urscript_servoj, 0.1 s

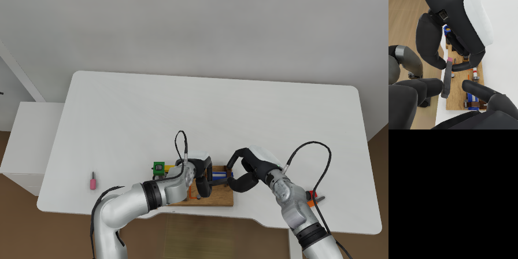R joints -68 -98 69 -19 57 23 20, 329 -134 273, -1 67 -74, 100 0 -1, 25, tips -11 92 190, -11 133 194, -17 98 120, -37 101 116, -58 103 121. L joints -113 25 -99 8 -72 55 -12, 317 -76 199, -25 -31 -91, 96 -15 -22, 11, tips -6 90 194, -6 117 197, 5 92 124, 26 97 121, 46 101 126. Camera -3 -30 1193, 45 0 -89, 0 -100 0
servoj([-1.1954, -1.7052, 1.2061, -0.3242, 1.0010, 0.4100, 0.3508]) # right
rq_move(189) # right
set_thumb([-0.011, 0.092, 0.190]) # right
set_index([-0.011, 0.133, 0.194]) # right
set_middle([-0.017, 0.098, 0.120]) # right
set_ring([-0.037, 0.101, 0.116]) # right
set_little([-0.058, 0.103, 0.121]) # right
servoj([-1.9657, 0.4397, -1.7338, 0.1361, -1.2645, 0.9600, -0.2170]) # left
rq_move(228) # left
set_thumb([-0.006, 0.090, 0.194]) # left
set_index([-0.006, 0.117, 0.197]) # left
set_middle([0.005, 0.092, 0.124]) # left
set_ring([0.026, 0.097, 0.121]) # left
set_little([0.046, 0.101, 0.126]) # left

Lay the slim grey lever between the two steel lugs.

servoj([-1.4110, -1.5188, 1.1901, -0.2504, 0.8136, 0.7713, 0.5710]) # right
rq_move(173) # right
set_index([-0.011, 0.132, 0.194]) # right
servoj([-2.0175, 0.3140, -1.8379, 0.3339, -1.1818, 0.9922, -0.4343]) # left
rq_move(255) # left
